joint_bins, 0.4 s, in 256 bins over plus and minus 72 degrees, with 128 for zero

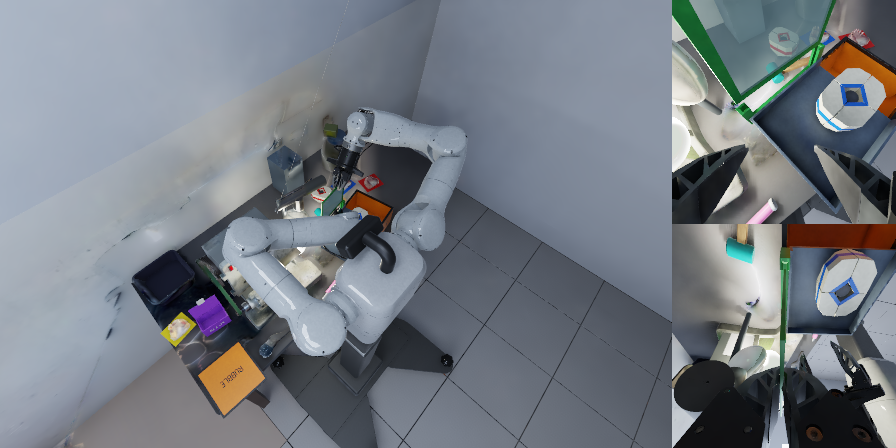R joints -131 21 126 -94 -126 2 -82, 364 -245 301, -11 59 -80, -98 -19 0, 3. L joints -17 -89 16 -121 -155 -5 69, 266 -151 198, 42 -28 -86, -56 -83 0, 68. Camera -181 348 1260, 38 -41 -83, -72 -69 1

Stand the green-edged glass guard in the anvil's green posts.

130 131 120 129 130 133 132 0 128 128 128 128 128 128 128 227
